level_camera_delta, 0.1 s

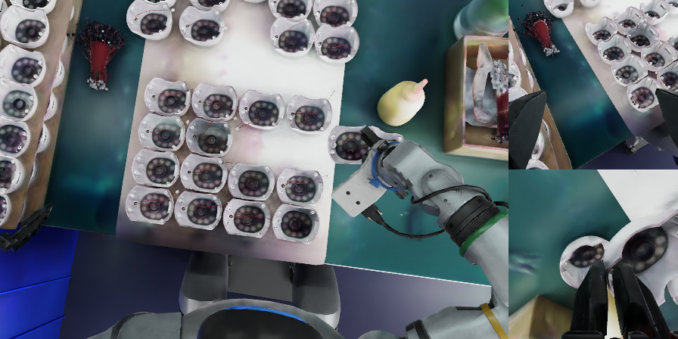R 188 751 118, -4 98 19, -71 -16 68, 6. L -313 628 57, 48 58 66, 82 -3 -57, 82. Camera 853, 0 99 14, 100 0 0

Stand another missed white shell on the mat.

R538509457494498502494 L500500500
